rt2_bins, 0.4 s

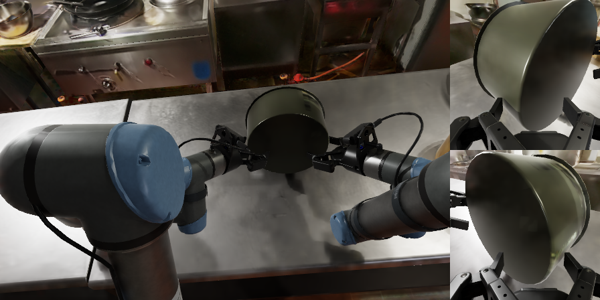R 530 -176 142, 66 60 -45, 66 -75 -4, 88. L 531 4 145, 65 -61 -45, -66 -75 5, 88. Camera -18 -7 827, 61 12 -78, 7 -99 -10

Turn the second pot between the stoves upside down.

0 125 128 129 127 131 128 0 125 128 130 128 132 128 0
